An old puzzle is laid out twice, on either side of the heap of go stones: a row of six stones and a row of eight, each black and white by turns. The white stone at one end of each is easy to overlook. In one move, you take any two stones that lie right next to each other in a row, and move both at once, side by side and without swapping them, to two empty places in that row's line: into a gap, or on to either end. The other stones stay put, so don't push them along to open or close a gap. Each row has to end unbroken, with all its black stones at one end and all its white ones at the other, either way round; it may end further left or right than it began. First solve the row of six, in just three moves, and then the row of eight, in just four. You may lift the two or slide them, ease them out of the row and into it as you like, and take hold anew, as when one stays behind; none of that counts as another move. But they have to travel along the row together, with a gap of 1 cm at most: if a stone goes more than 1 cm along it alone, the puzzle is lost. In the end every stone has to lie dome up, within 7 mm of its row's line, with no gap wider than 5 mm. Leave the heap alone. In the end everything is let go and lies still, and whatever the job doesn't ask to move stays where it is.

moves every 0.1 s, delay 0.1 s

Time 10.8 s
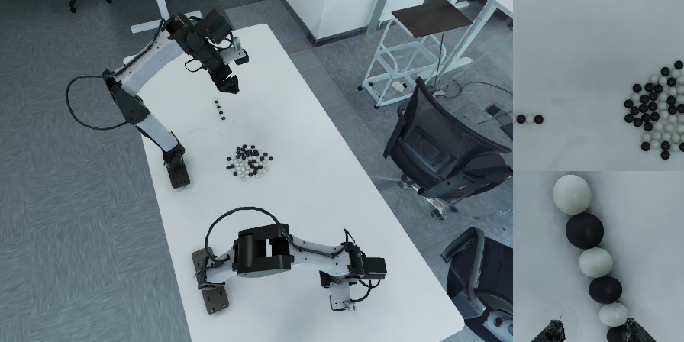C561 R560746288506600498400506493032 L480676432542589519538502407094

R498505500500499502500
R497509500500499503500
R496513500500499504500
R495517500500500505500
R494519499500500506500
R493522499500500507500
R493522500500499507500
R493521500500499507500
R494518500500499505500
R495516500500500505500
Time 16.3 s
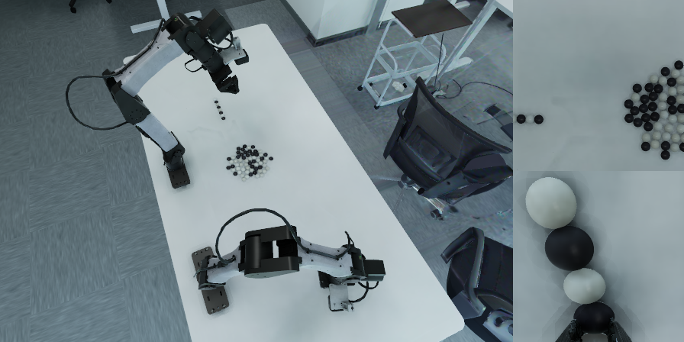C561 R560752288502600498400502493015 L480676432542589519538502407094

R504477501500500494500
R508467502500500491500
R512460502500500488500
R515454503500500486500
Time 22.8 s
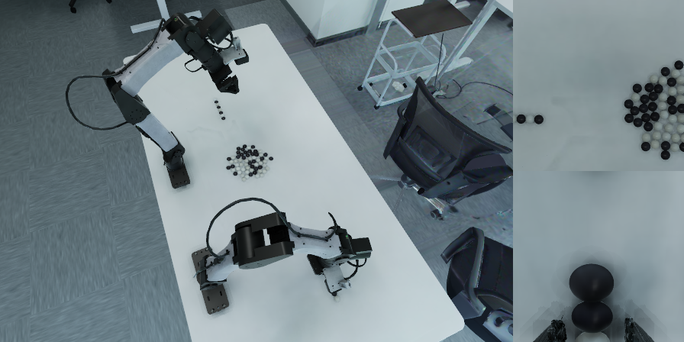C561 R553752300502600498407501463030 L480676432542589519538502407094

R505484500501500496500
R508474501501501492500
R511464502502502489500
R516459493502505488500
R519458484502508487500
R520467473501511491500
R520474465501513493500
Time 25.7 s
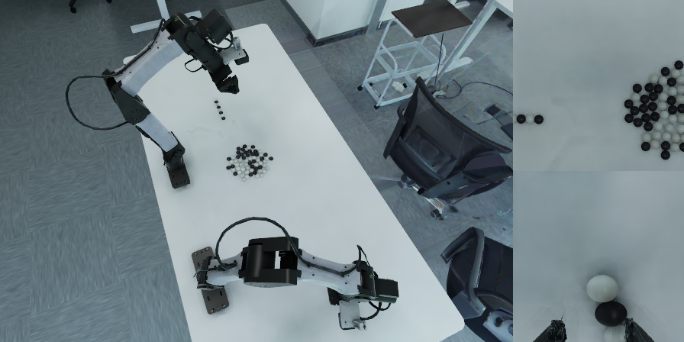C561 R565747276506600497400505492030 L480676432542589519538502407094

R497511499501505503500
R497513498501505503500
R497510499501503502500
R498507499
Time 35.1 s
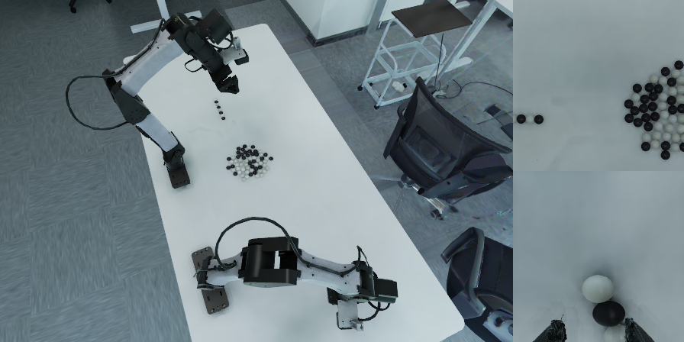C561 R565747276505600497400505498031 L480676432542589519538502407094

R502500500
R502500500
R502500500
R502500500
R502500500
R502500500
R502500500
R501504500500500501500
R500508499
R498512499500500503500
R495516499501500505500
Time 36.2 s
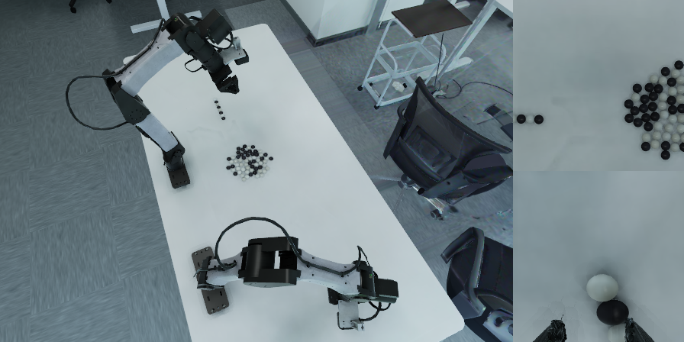C561 R565747276506600497400506498031 L480676432542589519538502407094

R495518499501500505500
R494520499501500506500
R494521499501500506500
R494521499501500506500
R494519499501500505500
R494517499501501505500
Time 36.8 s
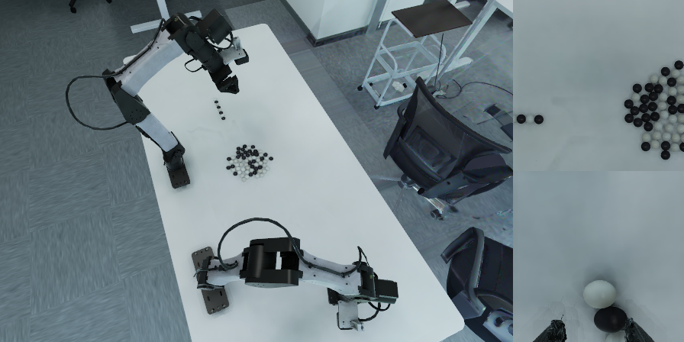C561 R565748276505600497400505497031 L480676432542589519538502407094

R495516499501501505500
R495516500501501505500
R495516500501501505500
R494516500501501505500
R494514500501501504500
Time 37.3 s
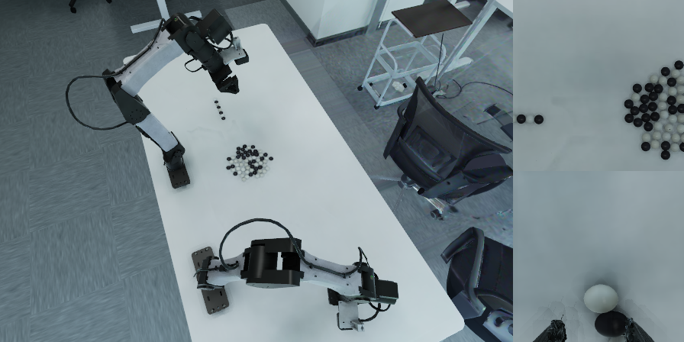C561 R565749276504600497400503497031 L480676432542589519538502407094

R496508500
R497503500
R498502501
R498502501
R498502501
R498502501
R498502501
R498502500
R498502500
hold
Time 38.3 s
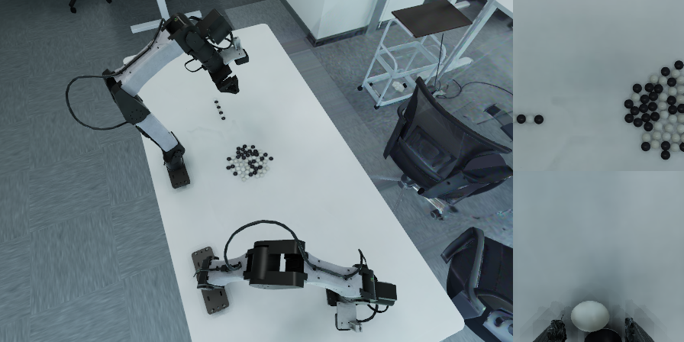C561 R564752276501600498400501498031 L480676432542589519538502407094

hold
hold
R500500500500500500481
R500500500500500500481
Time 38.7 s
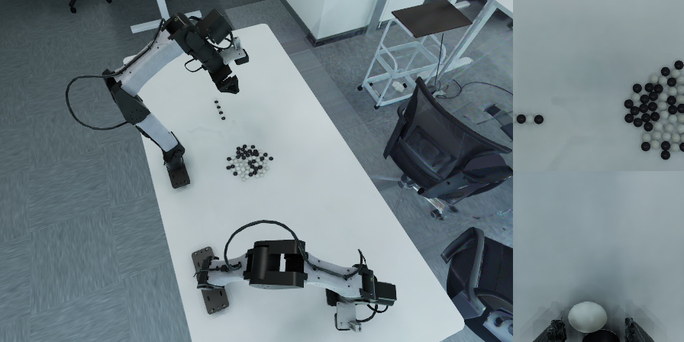C561 R564752276501600498400501498026 L480676432542589519538502407094

R500500500500500500490
hold
R501494500499500498500
R503488500499500497500
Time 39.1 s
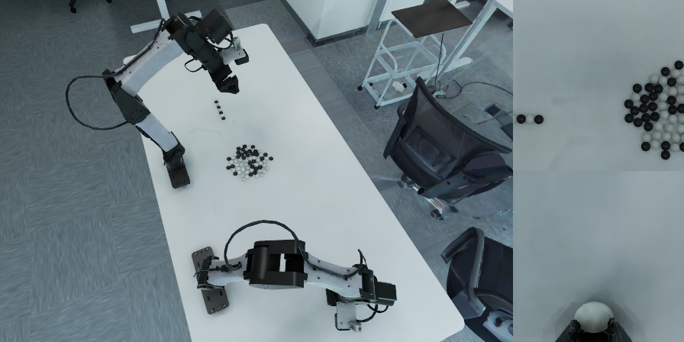C561 R564752276501600498400501498015 L480676432542589519538502407094

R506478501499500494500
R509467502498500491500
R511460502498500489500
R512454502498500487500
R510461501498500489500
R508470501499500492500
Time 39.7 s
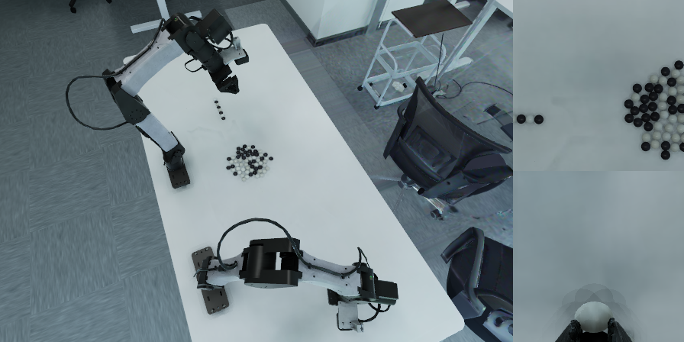C561 R565747276506600497400506498014 L480676432542589519538502407094

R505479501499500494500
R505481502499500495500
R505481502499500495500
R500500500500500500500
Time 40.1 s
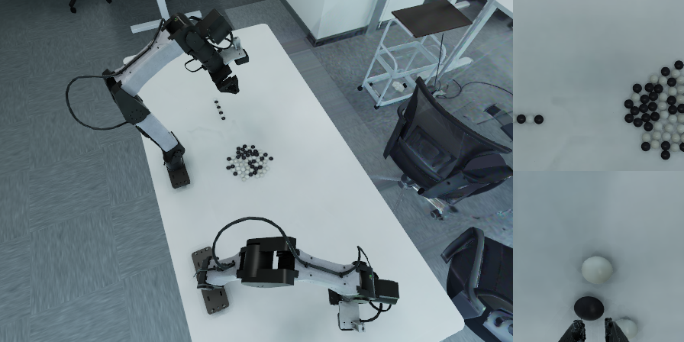C561 R566745276508600497400508498013 L480676432542589519538502407094

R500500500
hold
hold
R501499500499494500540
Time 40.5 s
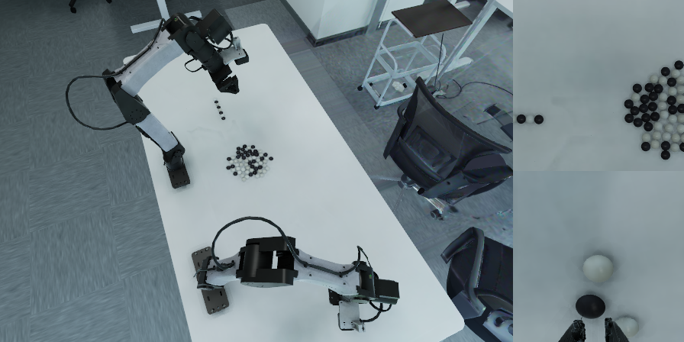C561 R566745276508600497400508499013 L480676432542589519538502407094

R502498500499489500540
R503498499498477500522
R505498499497466500500
R506499499496455500500
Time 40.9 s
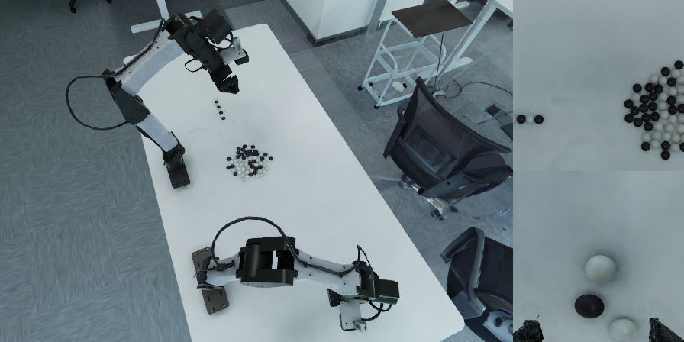C561 R566745276509600497401508488053 L480676432542589519538502407094

R508500499496449501500
R509502498496447501500
R508506498496448502500
R504512499497456504500
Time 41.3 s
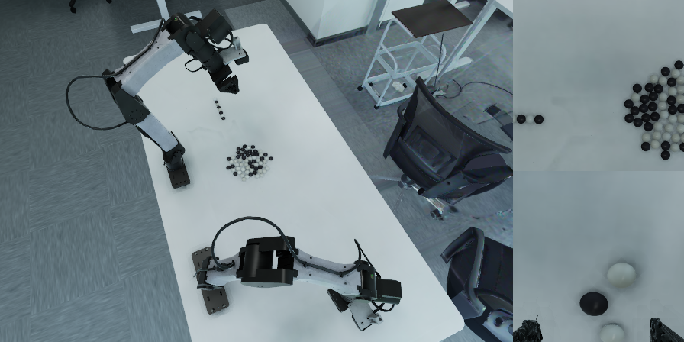C561 R567743276511599498416509446053 L480676432542589519538502407094

R501514499497465505500
R501512499498477504500
R502509499499485503500
R502507499499491503500
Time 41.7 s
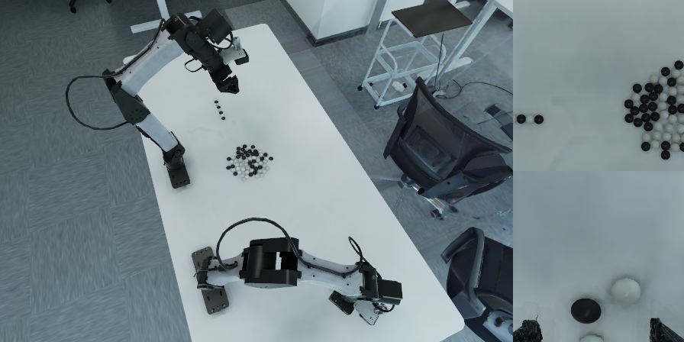C561 R566745276509600499436505423053 L480676432542589519538502407094

R503507499499494503500
R502506499499496502500
R502506499500497502500
R502506499500497502500
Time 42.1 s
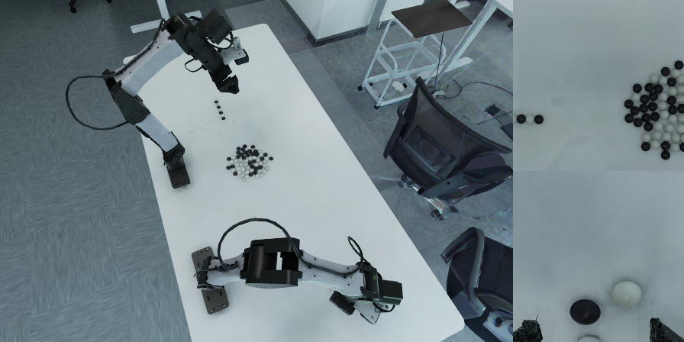C561 R566746276509600499439505421053 L480676432542589519538502407094

R502505499
R501503499
hold
hold
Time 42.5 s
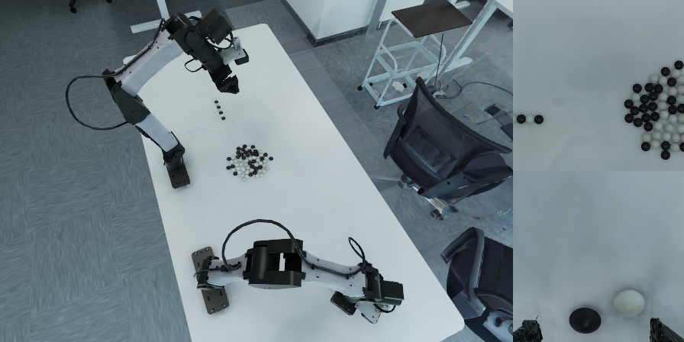C561 R567747275507600500441504419053 L480676432542589519538502407094

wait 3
R499505500500500501500
R498509500500499502500
R497511500500499503500
R496512500500499503500
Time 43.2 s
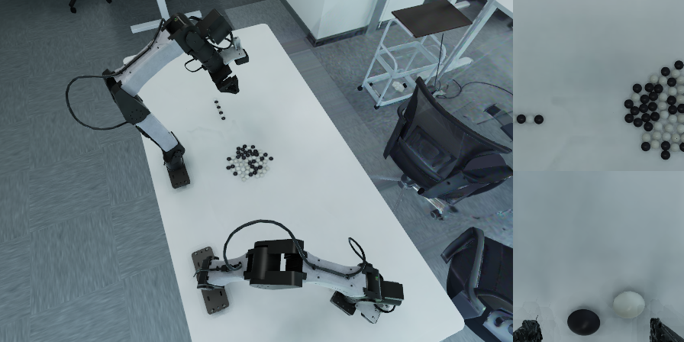C561 R566748276506600500441503419053 L480676432542589519538502407094

R497510500
R497508500500500502500
R498507500
R498507500
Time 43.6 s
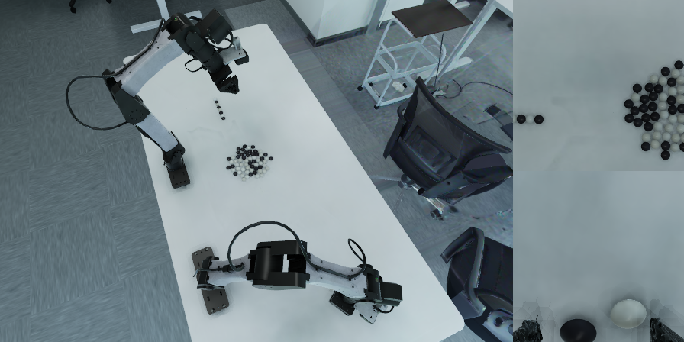C561 R565751276503600500442502419053 L480676432542589519538502407094

R498505500
R499503499
R499503499
R499503499
R499503500
R499503500
R499503500
R499503500
R500502499
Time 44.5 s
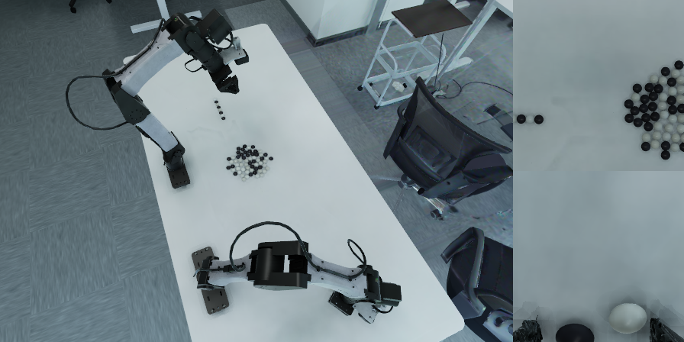C561 R565752276502600500442501419053 L480676432542589519538502407094

hold
hold
R501501500499500500487
R501501500499500500487
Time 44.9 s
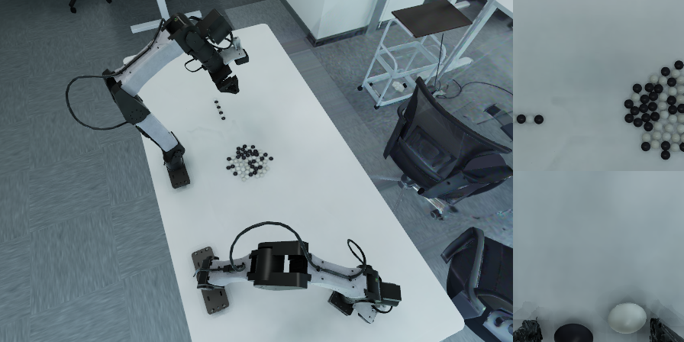C561 R565752276502600500442501419051 L480676432542589519538502407094

R501501500499500500493
hold
hold
hold
R500501499500500500487
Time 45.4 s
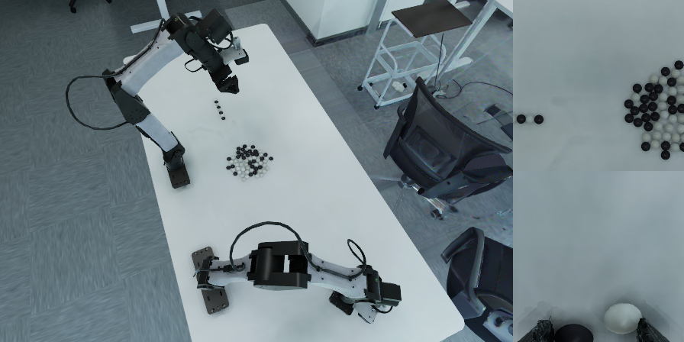C561 R565752276502600500442501419041 L480676432542589519538502407094

R500501499500500500487
R500501500500500500493
hold
hold
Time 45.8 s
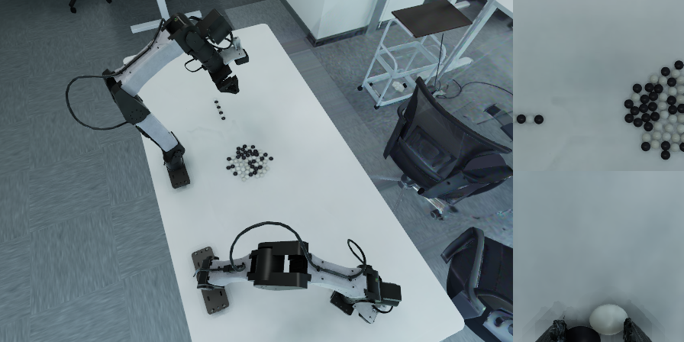C561 R565752276502600500442501419029 L480676432542589519538502407094

hold
R499501500500500501506
R499501500500500501506
hold
hold
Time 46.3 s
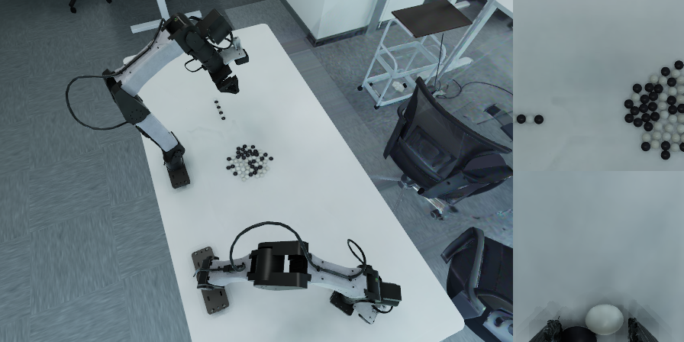C561 R565752275502600499442500419033 L480676432542589519538502407094

R502492501501500498500
R505484501500500496500
R506481503501511495500
R508478505501521494500
R509477507502542493500
R510476509502559493500
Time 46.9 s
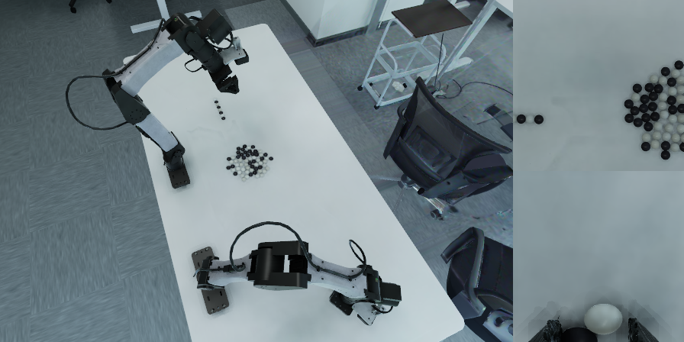C561 R565752275502600499433500426034 L480676432542589519538502407094

R510476509503571493500
R510476509503578493500
R509477504502568493500
R508478500502558493500
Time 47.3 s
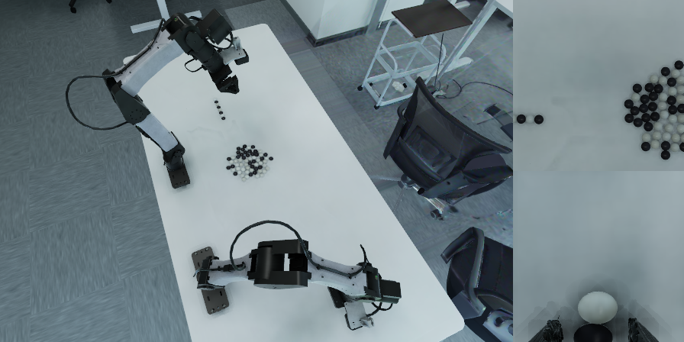C561 R566752277501600497402500480034 L480676432542589519538502407094

R507479498501538494500
R507481497501523494500
R507481497501512495500
R507481498501507495500
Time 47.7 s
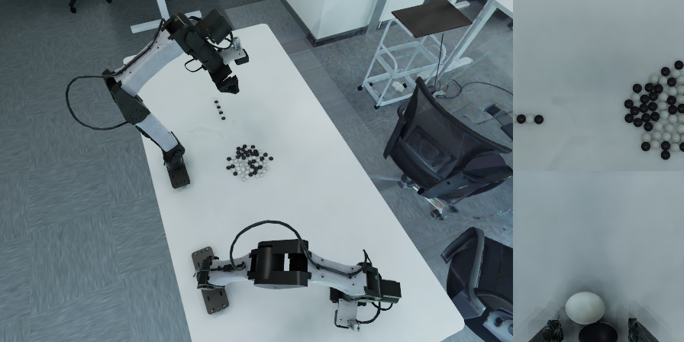C561 R567752276500600496401501516034 L480676432542589519538502407094

R507480499500504495500
R507480499500503495500
R507480499500502495500
R507480499500502495500
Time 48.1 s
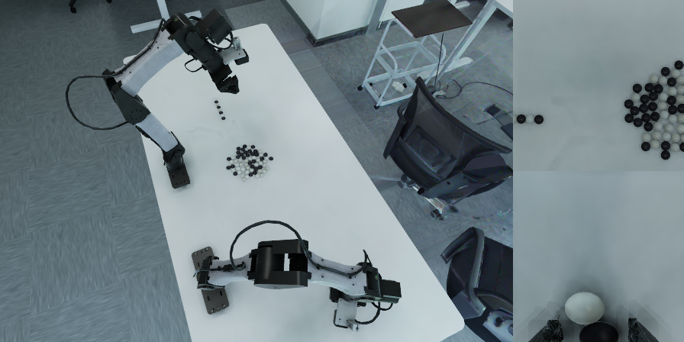C561 R567752276500600496402501519034 L480676432542589519538502407094

R507481499500502495500
R506482499500501495500
R504485499501501496500
R501491500
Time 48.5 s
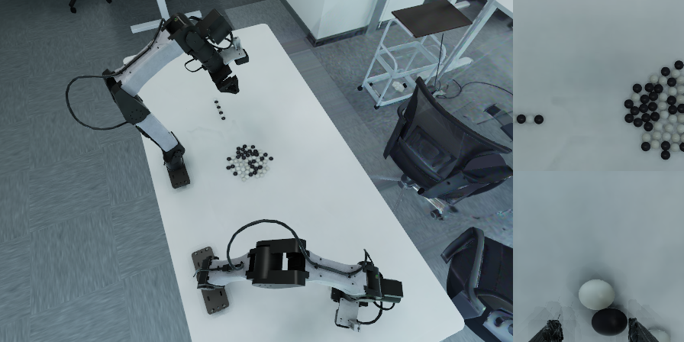C561 R569749276504600496402505520034 L480676432542589519538502407094

R499498500
R498502501
R498503502
R498503502
R498502502
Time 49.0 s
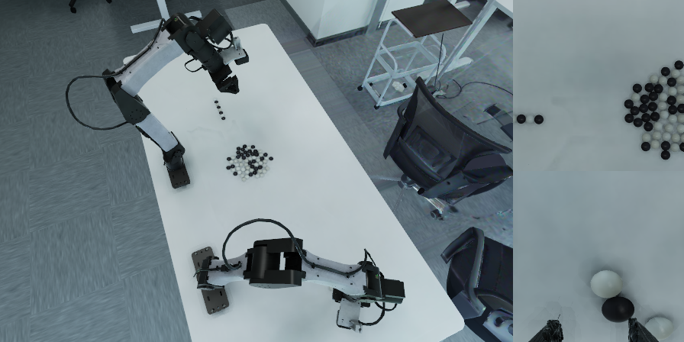C561 R570747276506600496402507521034 L480676432542589519538502407094

R498502501
R498502501
R498502501
R498502500
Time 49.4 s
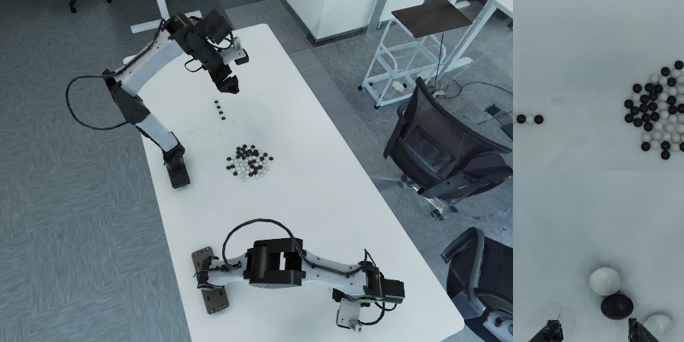C561 R569747276506600497402506521034 L480676432542589519538502407094

R498502500
R498506499500502502500
R496510499500504503500
R496513498500505504500
R495517498500505505500
R494519498500504505500
R494520498500502506500
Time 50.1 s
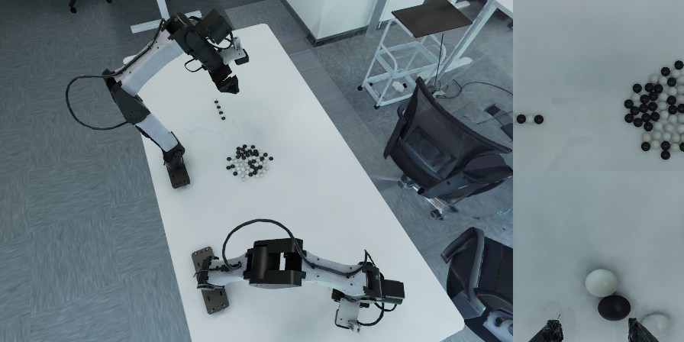C561 R569747276505600497403506525034 L480676432542589519538502407094

R494520499500501506500
R494519499500501505500
R495517499500501504500
R496515499500501504500
